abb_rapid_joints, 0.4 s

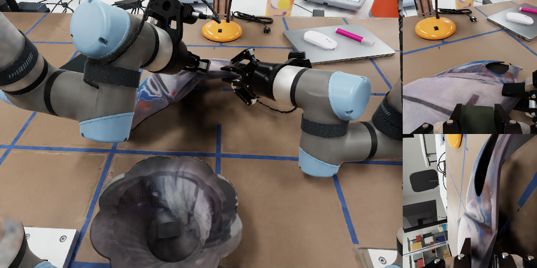R joints 99 -45 134 -245 -57 84, 507 -14 87, 67 66 -34, -33 -15 -93, 22. L joints -104 -111 -140 32 77 6, 489 55 120, 69 -39 -61, -46 -89 5, 38. Camera -68 11 481, 68 5 -73, 6 -100 -1
T_ROB_R: MoveAbsJ [98.8,-45.4,133.9,-245.4,-56.6,84.0], vmax, fine, tool0;
T_ROB_R: g_MoveTo 21.9;
T_ROB_L: MoveAbsJ [-104.2,-111.2,-139.7,32.0,77.0,5.6], vmax, fine, tool0;
T_ROB_L: g_MoveTo 37.6;

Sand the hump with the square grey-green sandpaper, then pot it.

T_ROB_R: g_MoveTo 0.3;
T_ROB_L: MoveAbsJ [-101.8,-111.2,-139.0,30.5,74.8,6.7], vmax, fine, tool0;
T_ROB_L: g_MoveTo 0.3;
